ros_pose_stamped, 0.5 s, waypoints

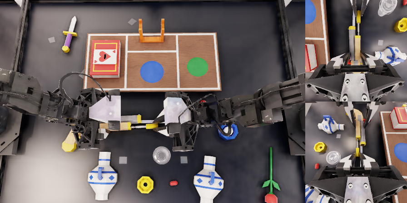R -10 -9 19, -4 74 -67, 100 4 -1, 13. L -3 131 18, 1 -33 -94, -100 -5 0, 39. Camera -131 -2 693, 27 1 -96, 0 -100 -1
right_pose: {position: {x: -0.0104, y: -0.0089, z: 0.0191}, orientation: {x: -0.632, y: -0.658, z: -0.279, w: 0.298}}
right_gripper: {position: 0.0127}
left_pose: {position: {x: -0.0034, y: 0.1310, z: 0.0175}, orientation: {x: 0.713, y: -0.680, z: 0.122, w: 0.118}}
left_gripper: {position: 0.0390}

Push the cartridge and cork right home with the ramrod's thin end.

right_pose: {position: {x: -0.0125, y: 0.0104, z: 0.0249}, orientation: {x: -0.631, y: -0.655, z: -0.285, w: 0.304}}
right_gripper: {position: 0.0000}
left_pose: {position: {x: -0.0032, y: 0.1310, z: 0.0175}, orientation: {x: 0.712, y: -0.681, z: 0.122, w: 0.119}}
left_gripper: {position: 0.0255}
